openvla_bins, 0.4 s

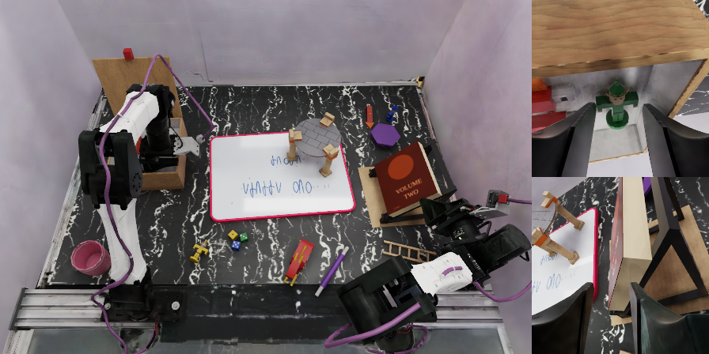R 405 63 869, -12 -76 63, 84 27 47, 35. L -331 -32 1012, -12 65 75, 9 76 -64, 47. Camera 930, 1 -51 -86

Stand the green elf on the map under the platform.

128 128 128 128 128 128 101 127 132 132 128 128 128 134
